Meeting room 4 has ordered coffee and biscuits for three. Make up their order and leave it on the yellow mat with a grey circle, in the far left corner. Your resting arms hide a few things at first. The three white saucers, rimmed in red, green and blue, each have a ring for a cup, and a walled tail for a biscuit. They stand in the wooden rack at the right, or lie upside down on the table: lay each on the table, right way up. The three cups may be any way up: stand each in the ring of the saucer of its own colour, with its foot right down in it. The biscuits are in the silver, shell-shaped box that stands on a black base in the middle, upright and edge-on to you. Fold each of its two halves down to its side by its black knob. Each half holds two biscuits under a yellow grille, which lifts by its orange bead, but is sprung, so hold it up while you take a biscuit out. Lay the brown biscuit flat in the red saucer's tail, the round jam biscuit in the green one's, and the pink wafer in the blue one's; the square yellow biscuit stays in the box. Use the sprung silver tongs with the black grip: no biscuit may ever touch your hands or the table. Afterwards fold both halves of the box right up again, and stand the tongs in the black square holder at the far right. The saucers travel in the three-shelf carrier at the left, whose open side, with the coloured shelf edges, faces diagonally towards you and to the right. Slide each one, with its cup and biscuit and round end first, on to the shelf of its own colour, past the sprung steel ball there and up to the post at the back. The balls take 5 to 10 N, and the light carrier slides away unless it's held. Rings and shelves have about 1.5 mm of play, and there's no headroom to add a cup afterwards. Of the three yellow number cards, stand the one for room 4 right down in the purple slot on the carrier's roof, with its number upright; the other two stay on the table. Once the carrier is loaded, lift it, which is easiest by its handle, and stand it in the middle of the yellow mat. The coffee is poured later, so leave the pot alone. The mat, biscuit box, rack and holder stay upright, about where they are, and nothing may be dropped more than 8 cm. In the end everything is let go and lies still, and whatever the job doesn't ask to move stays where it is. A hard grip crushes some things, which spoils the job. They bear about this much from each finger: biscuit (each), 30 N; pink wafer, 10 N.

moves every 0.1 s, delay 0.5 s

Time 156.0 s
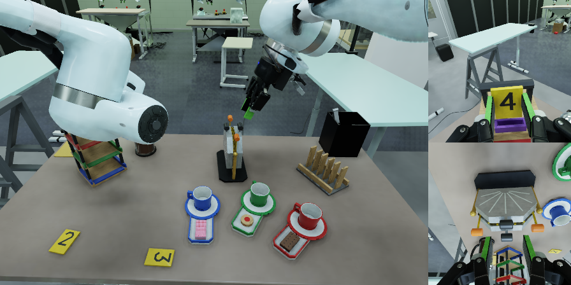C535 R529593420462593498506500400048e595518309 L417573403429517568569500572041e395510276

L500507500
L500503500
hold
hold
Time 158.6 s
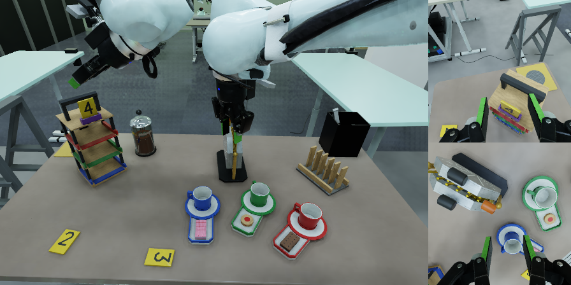C535 R515599388510599510567500426048e590514296 L418560403421561506507498600058e414513294

R481537461519476495514 L494509512508475482493
R483540461519476496507 L494514513508475483500
R484536468516480497509 L497516512508478486495
R485531473514483499500 L496514510508482488500
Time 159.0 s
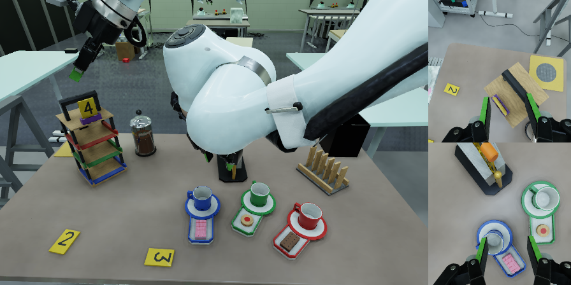C535 R506611369518589542592500460065e591512286 L414560409447583482464498593049e419518308

R489519485509489499500 L499510506506488492500
R493514490506493500500 L500508503504493495500
R497504497502497500500 L502504502501497498500
R498502498 L502502501
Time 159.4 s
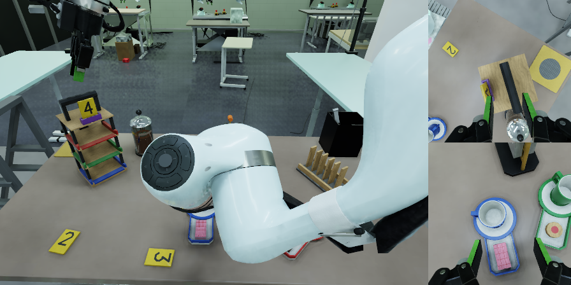C535 R500625354507576565599500489077e590512282 L411564413472594478437499577043e416519312

hold
hold
hold
hold
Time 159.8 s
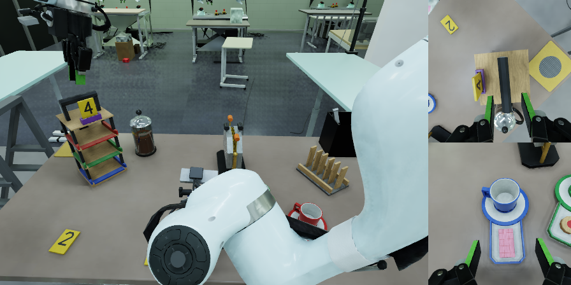C535 R497630350500569572600500501080e588512282 L410567415482597481428500569041e414518311

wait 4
L499508498
L498515497
L496527495
L494531493
L495525493
L497517495
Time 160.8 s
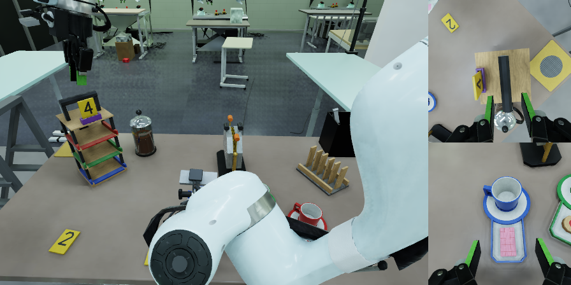C535 R497631350499570572600500501080e588512282 L410569414483596480428501569041e413518310

L500506498501500501460
L500503499501500501460
L500500500501501501461
L500499499501501501472
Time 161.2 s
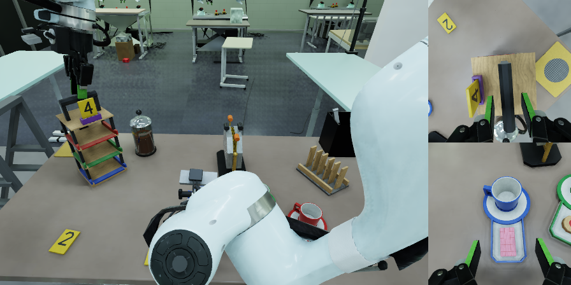C535 R497631350499570572600500501080e588512282 L408579412483597480427501569041e412517308

L500500499501500500480
L499500500500500500480
L499500500500500500480
hold
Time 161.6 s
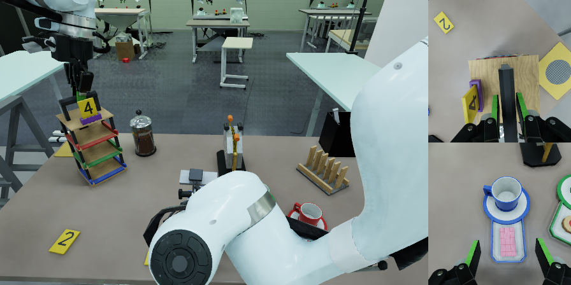C535 R497631350499570572600500501080e588512282 L408581412482597481428501569019e411516306

L500504500
L500508500
L500508500
L500508499
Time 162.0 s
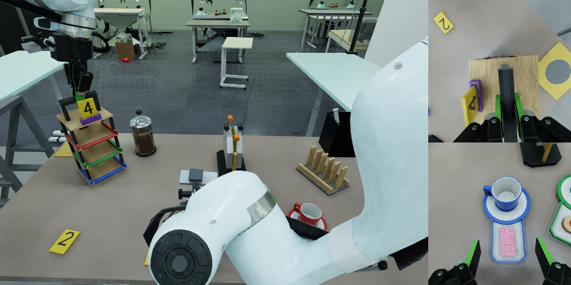C535 R497631350499570572600500501080e588512282 L408581412482597481428500569019e411516305

L500508499
L500508499
L500508499
L500508499
L500507499
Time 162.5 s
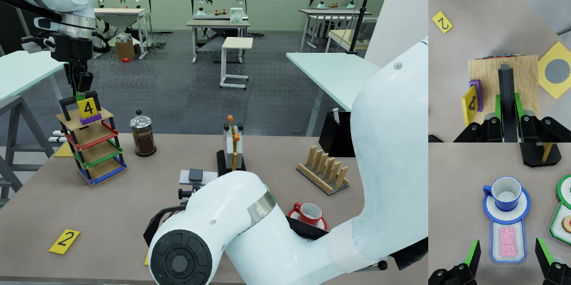C535 R497631350499570572600500501080e587513283 L408581412482597482428500569019e411516305

L500507499
L500508499
L500508499
L500507499
L500508499
L500507499
R500507504 L500507499
R501515507 L500508499
R500526513499501501500 L500508499
R498531515 L500507499
R497524513 L500508499
R497516508 L500508499
R498505503501500500460 L500507499
R499502502501500500460 L500507499
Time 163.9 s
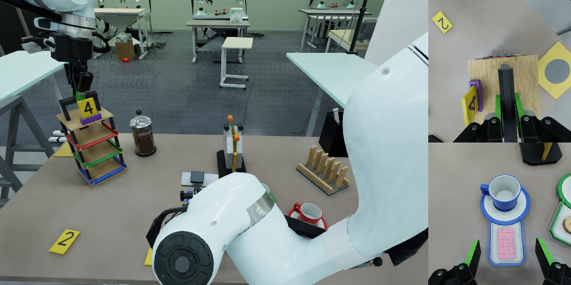C535 R498636352500570571600500500080e585514286 L408581412482597482428500569019e411516305

R499501501500500500460 L500508499
R498500501500500500460 L500508499
R499500501500500500460 L500508499
R499500501500500500460 L500507499
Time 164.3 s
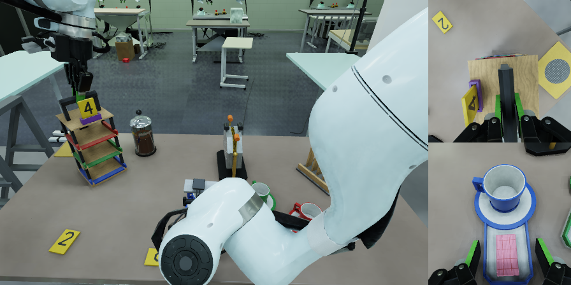C535 R497643355500570571600500500076e581516291 L408581412482597482428500569019e411516305

R499500500500500500460 L500507499
L500508499
L500508499
L500507499
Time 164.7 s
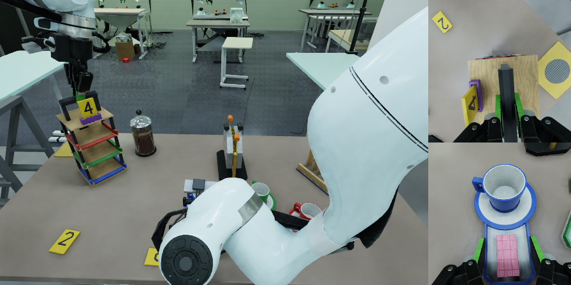C535 R497643356500570571600500500064e580516292 L408581412482597482428500569019e411516305

L500507499
L500508499
L500508499
L500507499
L500507499
R500493500 L500507499
R500486500 L500508499
R500468500 L500508499
R501456499 L500507499
R485463506500492500490 L500507499
R469478513500485500490 L500508499
R452503524500480500490 L500507499
